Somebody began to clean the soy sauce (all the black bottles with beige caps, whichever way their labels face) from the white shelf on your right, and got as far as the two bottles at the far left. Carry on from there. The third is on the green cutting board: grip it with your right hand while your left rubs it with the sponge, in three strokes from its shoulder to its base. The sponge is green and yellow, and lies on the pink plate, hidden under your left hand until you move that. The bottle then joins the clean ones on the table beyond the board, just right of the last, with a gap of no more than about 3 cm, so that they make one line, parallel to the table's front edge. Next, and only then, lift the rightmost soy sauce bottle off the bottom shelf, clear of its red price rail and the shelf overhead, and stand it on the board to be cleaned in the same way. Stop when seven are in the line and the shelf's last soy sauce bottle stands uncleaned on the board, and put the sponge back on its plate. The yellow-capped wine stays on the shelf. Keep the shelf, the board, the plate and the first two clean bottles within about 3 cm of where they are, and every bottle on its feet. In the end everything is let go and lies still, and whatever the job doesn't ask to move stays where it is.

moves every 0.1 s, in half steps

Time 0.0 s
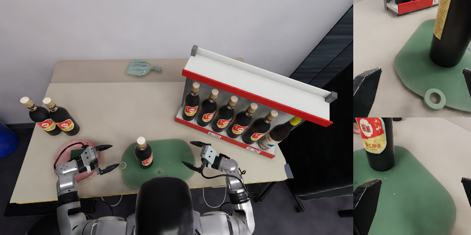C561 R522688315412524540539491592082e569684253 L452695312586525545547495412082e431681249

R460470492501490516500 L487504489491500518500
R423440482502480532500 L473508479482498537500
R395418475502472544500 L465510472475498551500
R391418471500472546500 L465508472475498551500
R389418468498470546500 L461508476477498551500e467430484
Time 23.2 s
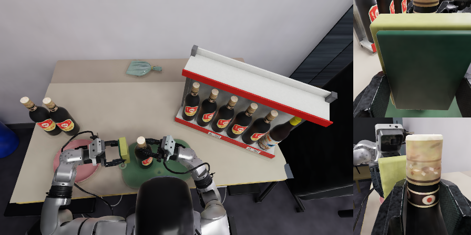C561 R477663312403483516517500599028e546691272 L466673309595519525525500403056e424668252

R500520504494502494490 L550420505501502478490e497484516
R498524504492502494490 L534488504499500486490
R498526502492500492490 L516518503498500496490
R494526502492500492490 L506550502496500510490
R494524502492500492490 L504570502495500522490
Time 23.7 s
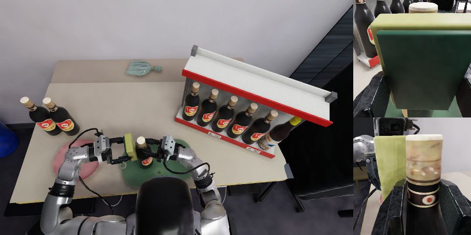C561 R477663312403483517517500599028e546691272 L473667310596512524524500403056e424668253

R496522504492502494490 L502590502495500518490
R496522502492502494490 L502610500493498514490
R496522502494500494490 L504622498494500502490
R498522502494500494490 L506626494496502498490
R498522500494500494490 L506620494
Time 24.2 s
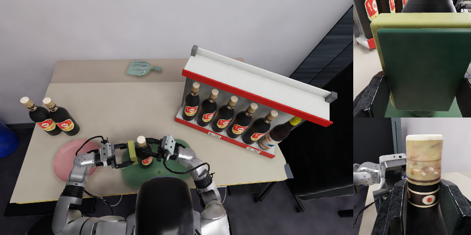C561 R477663313403482518518500598028e546691272 L472685311595514526527501404057e428676253

R498522500492500492490 L506620490496504500490
R500522500492500492490 L506596490
R500522500492498494490 L506576492
R502516500494498496490 L487540489500504504490
R502508498496498498490 L467514484498504506490
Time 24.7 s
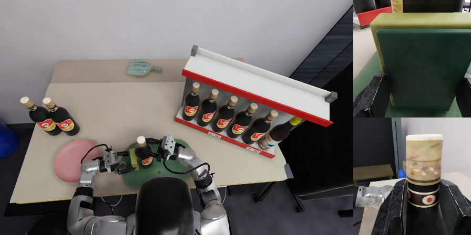C561 R477663313403482518518500598028e546691272 L471704310596514525525499403056e433682254

R500502496498498498490 L463424484497504512490
R500496496500498500490 L465344488497500514490
R500504498 L504290494500504498490e435382481
R500508498498498498490 L534278502503504480490e462398504
R500514500496498496490 L550348505503502472490
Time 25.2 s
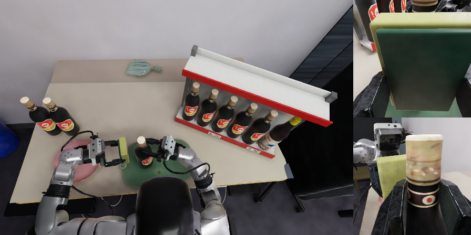C561 R477663312403483517517500598028e546691272 L466673309595520524525501403056e423664252

R498520500494500494490 L554420507501500474490
R498524502492500494490 L536486506501500486490
R496526502492500492490 L516516503498500498490
R494526500492500492490 L506550502495500512490
R492524500492500494490 L504572502495500522490
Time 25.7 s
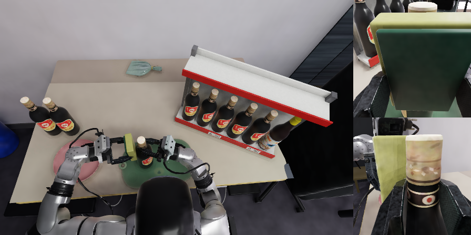C561 R477663312403483517518500598028e546691272 L473667310596513524524499403056e423666253

R494522502492500494490 L504590502497500518490
R494522500492500494490 L502604500495498512490
R496524500492500494490 L502618498494500500490
R496522498494498494490 L504626496496500498490
R498522498494498492490 L506626492
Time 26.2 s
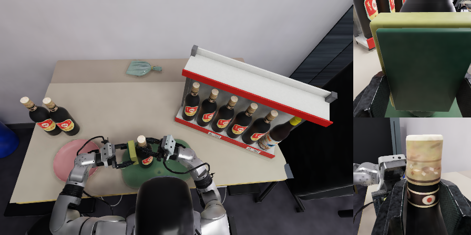C561 R477663313403482519519500598028e546691272 L473687311595513527527500404057e427675253

R498522498492498492490 L506618490498504500490
R498522498492498494490 L506598490
R500522498492498494490 L506578492
R500508496498496498490 L487540487498504506490
R500494494502496502490 L465514482498504506490
